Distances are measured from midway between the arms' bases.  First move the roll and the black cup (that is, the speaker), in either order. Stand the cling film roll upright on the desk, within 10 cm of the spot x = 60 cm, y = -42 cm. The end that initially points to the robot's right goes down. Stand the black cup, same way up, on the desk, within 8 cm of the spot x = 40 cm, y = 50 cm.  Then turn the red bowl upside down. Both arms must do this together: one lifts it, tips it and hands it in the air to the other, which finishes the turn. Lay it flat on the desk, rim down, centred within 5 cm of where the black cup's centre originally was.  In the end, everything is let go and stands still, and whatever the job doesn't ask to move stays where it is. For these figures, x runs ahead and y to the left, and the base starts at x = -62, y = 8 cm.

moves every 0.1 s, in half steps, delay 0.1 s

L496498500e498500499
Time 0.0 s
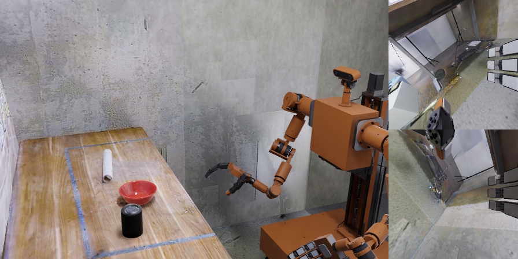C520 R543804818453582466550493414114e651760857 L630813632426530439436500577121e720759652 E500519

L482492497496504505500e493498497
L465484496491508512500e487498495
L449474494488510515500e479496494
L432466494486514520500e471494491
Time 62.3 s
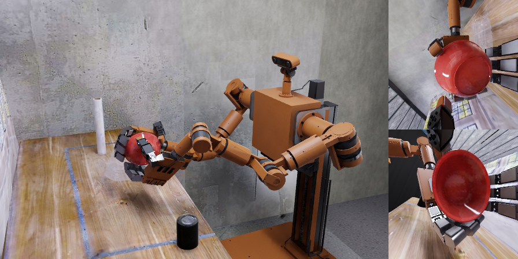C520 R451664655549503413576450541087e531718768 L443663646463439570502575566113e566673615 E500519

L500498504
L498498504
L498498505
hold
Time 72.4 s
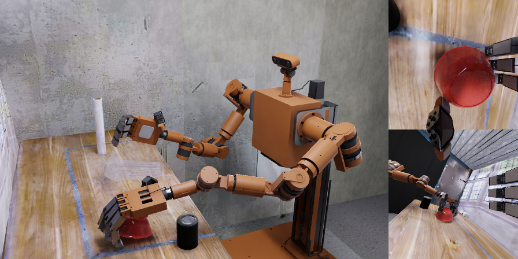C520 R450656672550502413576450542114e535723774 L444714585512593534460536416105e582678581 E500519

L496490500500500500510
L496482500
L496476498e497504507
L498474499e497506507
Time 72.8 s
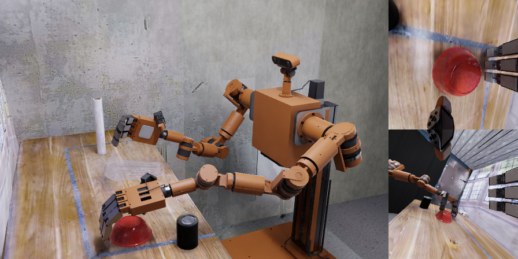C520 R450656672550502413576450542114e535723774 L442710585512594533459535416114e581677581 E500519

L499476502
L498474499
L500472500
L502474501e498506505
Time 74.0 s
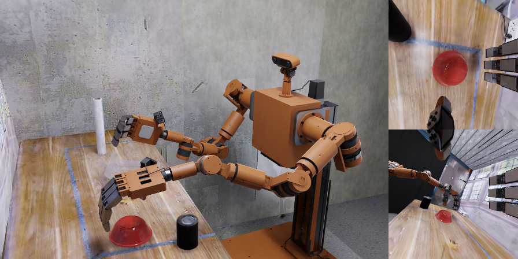C520 R450656672550502413576450542114e535723774 L444694585512593535460536416114e580676583 E500519

L502486501
L500496500
hold
hold
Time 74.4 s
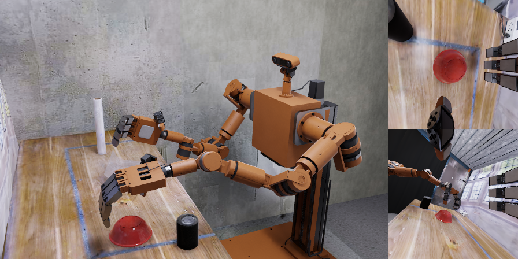C520 R450656672550502413576450542114e535723774 L443691586511593534459536416114e580675583 E500519

hold
hold
hold
hold
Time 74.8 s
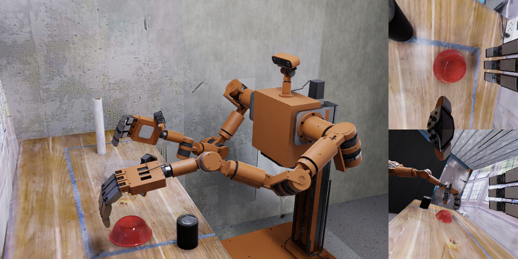C520 R450656672550502413576450542114e535723774 L443692586511593534459536416114e580675583 E500519

hold
hold
hold
hold
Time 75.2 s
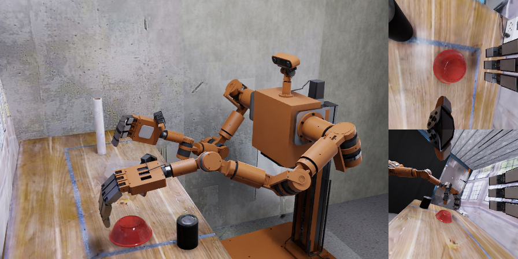C520 R450656672550502413576450542114e535723774 L443692586511593534459536416114e580675583 E500519

hold
hold
hold
hold
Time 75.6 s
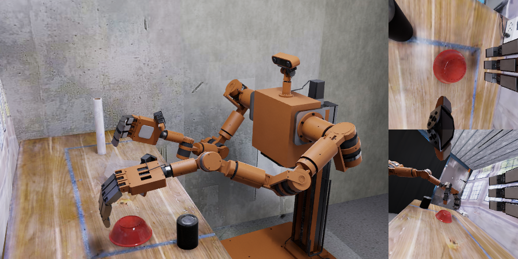C520 R450656672550502413576450542114e535723774 L443692586511593534459536416114e580675583 E500519

done
